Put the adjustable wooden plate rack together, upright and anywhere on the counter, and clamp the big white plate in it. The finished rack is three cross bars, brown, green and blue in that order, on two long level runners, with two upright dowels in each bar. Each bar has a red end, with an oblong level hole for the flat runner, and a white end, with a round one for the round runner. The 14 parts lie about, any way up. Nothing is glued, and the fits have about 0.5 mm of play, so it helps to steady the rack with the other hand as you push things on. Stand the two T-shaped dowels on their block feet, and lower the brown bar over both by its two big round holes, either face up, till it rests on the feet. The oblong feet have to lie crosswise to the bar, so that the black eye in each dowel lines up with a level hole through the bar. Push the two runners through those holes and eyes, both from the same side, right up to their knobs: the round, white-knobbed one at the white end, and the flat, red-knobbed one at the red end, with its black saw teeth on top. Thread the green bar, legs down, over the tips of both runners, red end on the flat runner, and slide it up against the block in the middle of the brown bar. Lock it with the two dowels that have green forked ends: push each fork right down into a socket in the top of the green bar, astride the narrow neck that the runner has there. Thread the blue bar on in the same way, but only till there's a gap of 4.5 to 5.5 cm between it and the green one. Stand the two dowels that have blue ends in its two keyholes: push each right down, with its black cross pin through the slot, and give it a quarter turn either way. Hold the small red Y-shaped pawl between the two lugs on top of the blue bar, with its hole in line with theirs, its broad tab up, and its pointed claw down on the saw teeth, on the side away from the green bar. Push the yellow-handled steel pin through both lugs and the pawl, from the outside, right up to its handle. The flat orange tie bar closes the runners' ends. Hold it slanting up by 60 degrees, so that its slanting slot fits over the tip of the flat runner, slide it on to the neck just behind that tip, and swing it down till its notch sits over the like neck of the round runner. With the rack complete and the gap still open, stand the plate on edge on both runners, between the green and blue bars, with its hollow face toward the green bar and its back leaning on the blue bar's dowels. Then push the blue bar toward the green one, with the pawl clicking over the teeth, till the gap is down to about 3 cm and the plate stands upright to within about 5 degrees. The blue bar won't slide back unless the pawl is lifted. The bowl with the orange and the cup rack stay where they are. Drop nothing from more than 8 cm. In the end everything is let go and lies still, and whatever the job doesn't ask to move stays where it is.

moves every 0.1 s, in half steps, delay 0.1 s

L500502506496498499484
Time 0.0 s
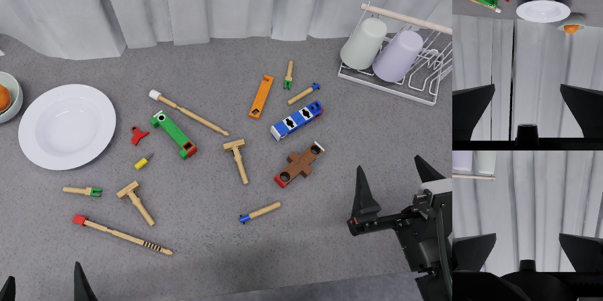C567 R560619295481508598402498481089 L435623258479520596403506478090

L503506513491498495484
L500508523486494492491
L500508529484490489500
L502516538480488488500
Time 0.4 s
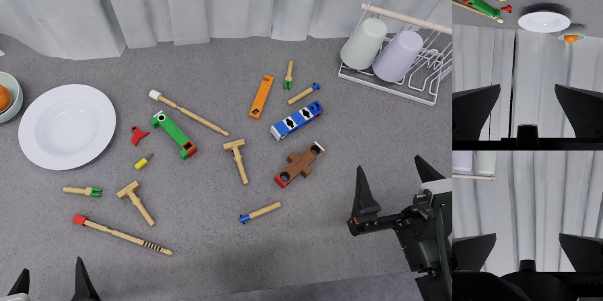C567 R560619295481508598402498481089 L437627261480532593403507476075

L503520542478486488500
L504526547477486487500
L503532551475484487500
L504540553471484486500
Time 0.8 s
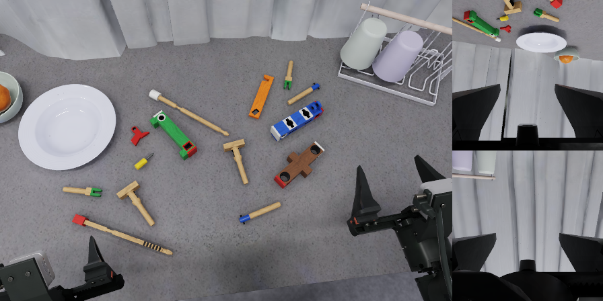C567 R560619295481508598402498481089 L438634270476550583406508468075

L506544554469484485500
L508550552469484485500
L507556550468484487500
L502538530480488490500
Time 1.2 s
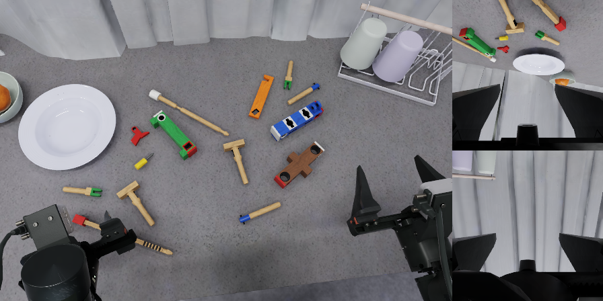C567 R560619295481508598402498481089 L440644280475569568409508459075

L503538528478490490500
L506550537472488488500
L505546528477490492500
L505548526477490492500
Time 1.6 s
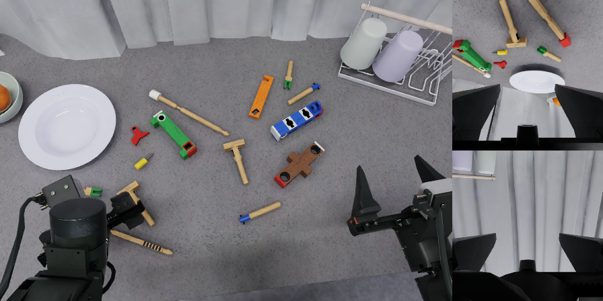C567 R559619295481508598402498481089 L441651287476579556412507452075

L507554535472490488500
L507548529476490489500
L504554522474490491500
L505560528472488490500
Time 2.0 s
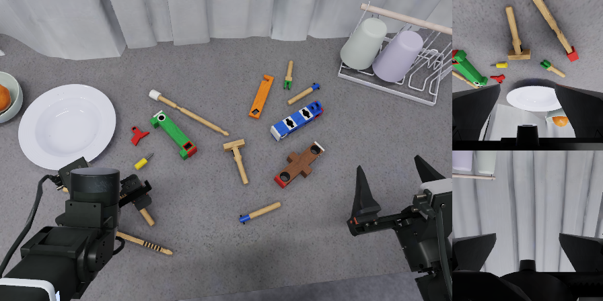C567 R559619295481508598402498481089 L442660293478587543415505447075

L504556524475490491500
L503550518477490492500
L502546515479492492500
L501544511481492493500
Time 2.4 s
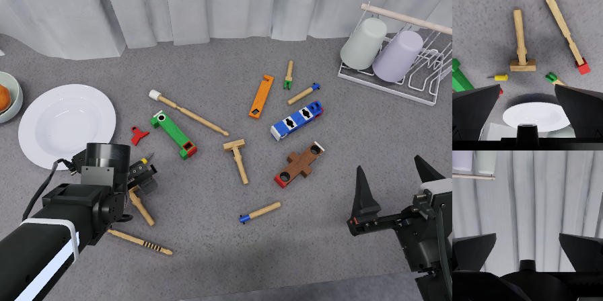C567 R559619295481508598402498481089 L443669299482594530418503442075

L500538506483494495500
L499528502488496497500
L500526500490496497500
L498524499490496499500
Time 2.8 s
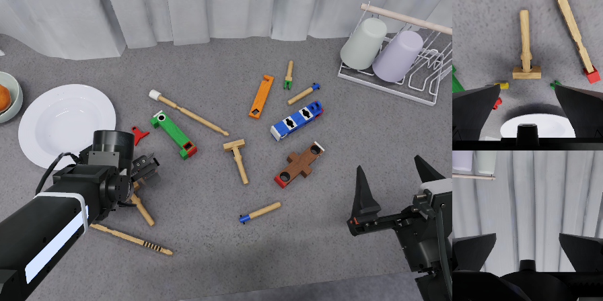C567 R559619295481508598402498481089 L444674301484596524420501441075

L498524499490496499500
L498522499490496499500
L498524499490496497500
L499524498490496497500
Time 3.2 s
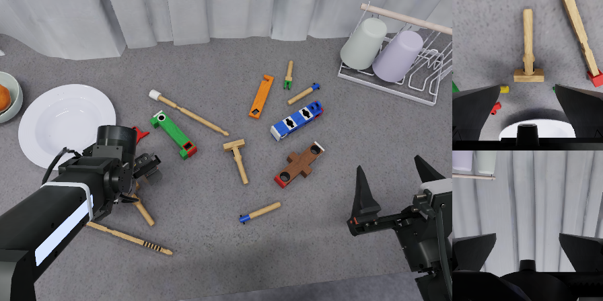C567 R559619295481508598402498481089 L444676303485597520420500440075

L497518495492496500500
L498512493494498500500
L496510493
L496510493
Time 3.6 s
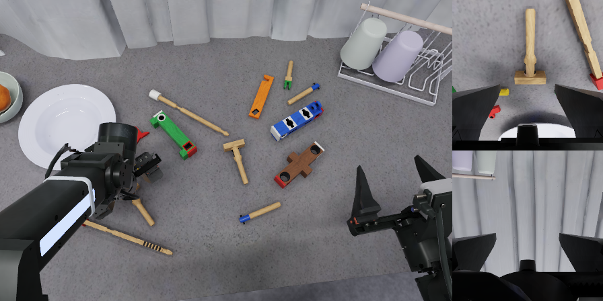C567 R559619295481508598402498481089 L444678303485597519421500439075

L496510493
L496510493
L497508495
L499504498
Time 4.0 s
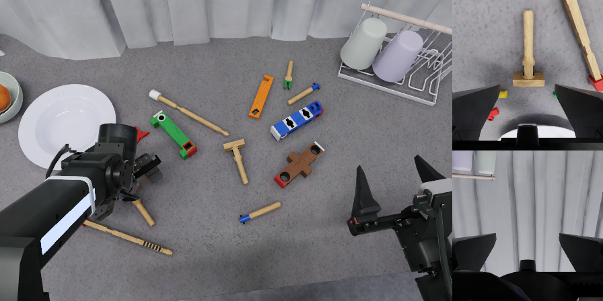C567 R559619295481508598402498481089 L444679302485597517421498439075

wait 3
L498504499
L498506501
L497510503
L496512507
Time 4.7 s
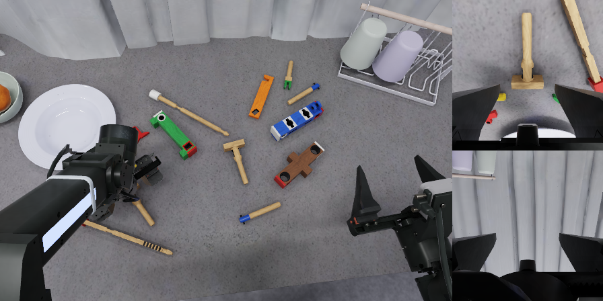C567 R559619295481508598402498481089 L444680302485598516421498439075

L495512509
L495512509
L496512507
L496512507
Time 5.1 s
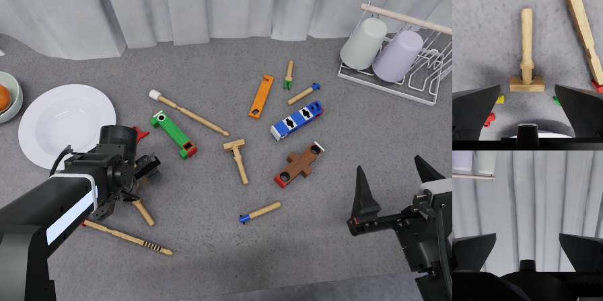C567 R559619295481508598402498481089 L443683303485598516422498438075

L496512507
L498514508
L498514508
L498514506
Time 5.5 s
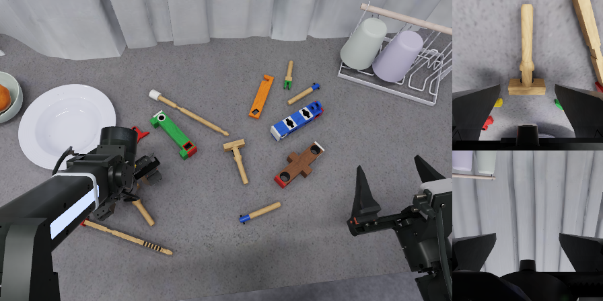C567 R559619295481508598402498481089 L443685304485598516422498438075

L498510506
L498508506
L499508504
L499508504
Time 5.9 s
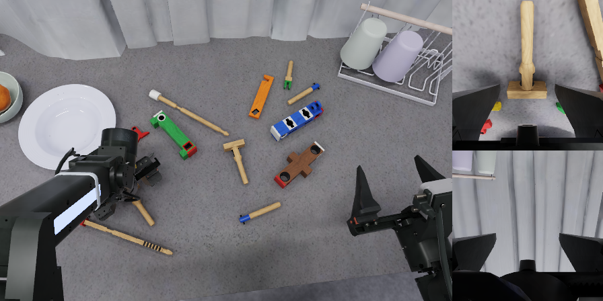C567 R559619295481508598402498481089 L442687304485597516422498438075

L501508502
L501508502
L501506502
L501506502
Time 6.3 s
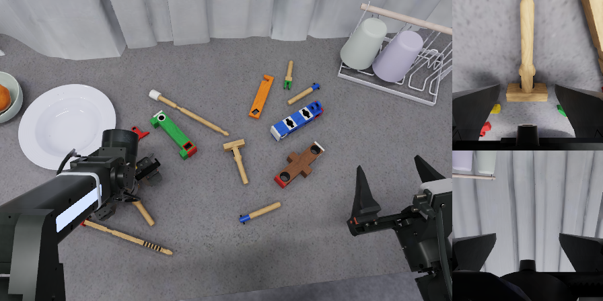C567 R559619295481508598402498481089 L442688304485597516422498438075

L501508502
L502510501
L500510500
L501512498
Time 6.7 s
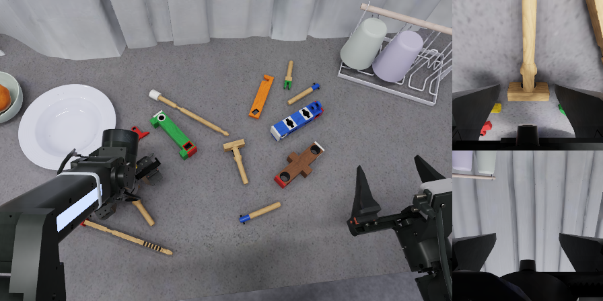C567 R559619295481508598402498481089 L442688305485597517422499438075

L500500500500500500500
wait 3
L501500498
L501498496
L501498496
L501496496
L502496494
L501496496
L501496498500502500460
L501496498500502500460
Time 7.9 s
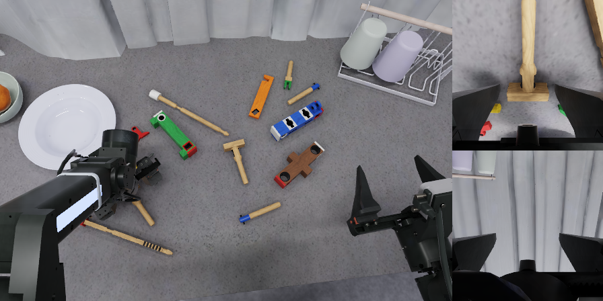C567 R559619295481508598402498481089 L442688305485597517422499438062

L501496498500502500460
L500498500500502500460
L499498502500500500460
L499498502500500500460
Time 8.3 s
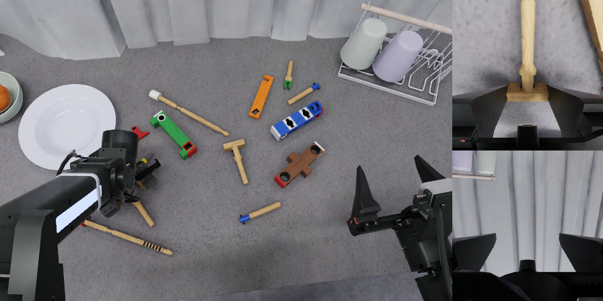C567 R559619295481508598402498481089 L442688304485597516421498438050

hold
hold
hold
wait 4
R487502501495498505460 L502486501
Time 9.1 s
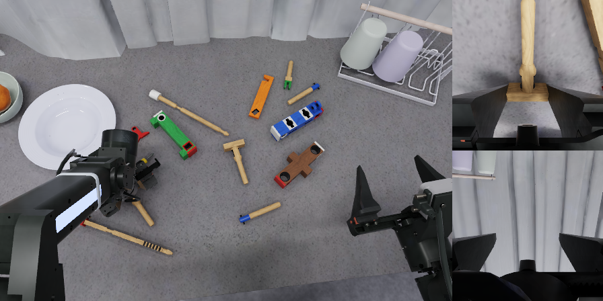C567 R559619295481508598402498481089 L442688304485597516421498438050

R475504501488496507460 L502472501
R460502501480496513460 L507456504500500494490
R451500503477496516476 L512448503497500489490
R443502503472496519488 L522444504493500479490
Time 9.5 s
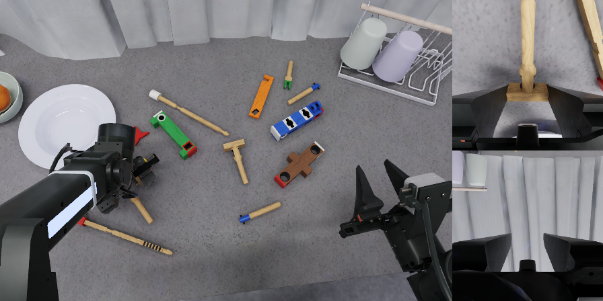C567 R551621295475520595403490476036 L443681305487598517421500438050

R437504503469496521500 L528442506493500473490
R432506504469494523500 L536444506491500464490
R432508504467494522500 L540444507488498459490
R431506504467494522500 L542444505489498458490
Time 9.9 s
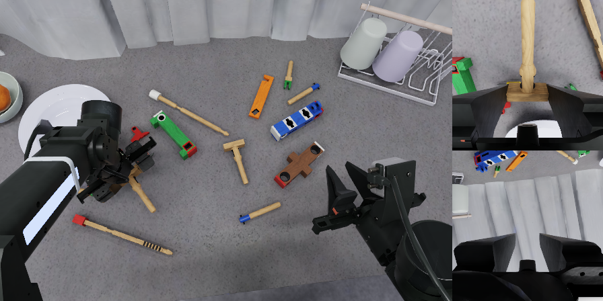C567 R538623295466536587407475475033 L448669308507599513423514438050

R429508501465494521500 L545446504487498457490
R428514499463492521500 L545450502485500456490
R428514499463492521500 L545450504485500456490
R426512498465492521500 L543452503486500459490
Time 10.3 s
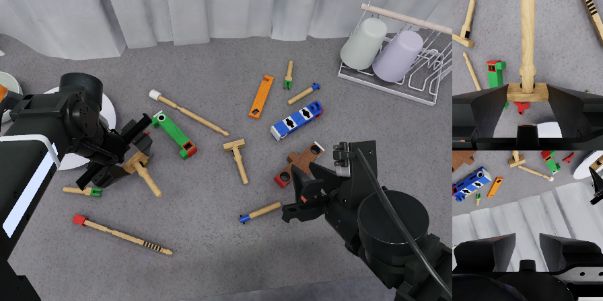C567 R525626295457550575412458477033 L455658312532595508429529435050

R426512498465492521500 L539454502488498461490
R426512498463492521500 L534464499490500468490
R426512498463492521500 L527472499490500475490
R426512498464490519500 L517488498494500486490
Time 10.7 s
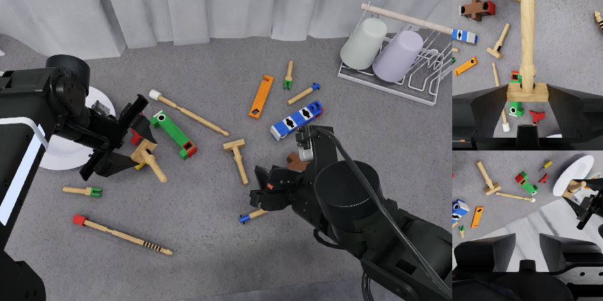C567 R510628295446560559420443484033 L460650313549587504437539433050

R426514498464490519500 L509498496496500493490
R426512498464490519500 L505504495
R426512496462490518500 L505504497
R428512497464492519500 L505504497
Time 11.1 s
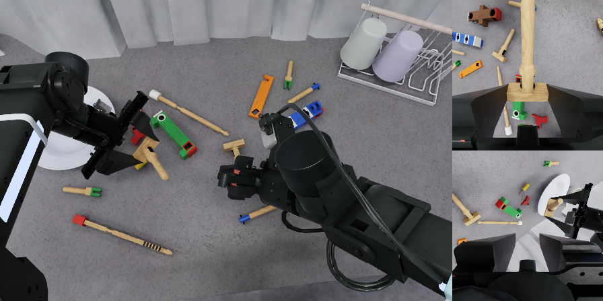C567 R496631295435564540428431493033 L461649313550586504437539433050

R437512497467492516500 L505504497
R453508497476494512500 L505504497
R461506500480496511500 L503504497
R466508501483496508500
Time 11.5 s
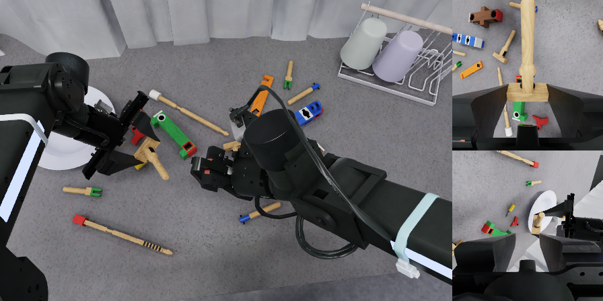C567 R487632294428564526434425503033 L462649313552586503438540433050

R468506502485496508500
R473504501488498507500
R481504501490498506500
R483504502493498504500
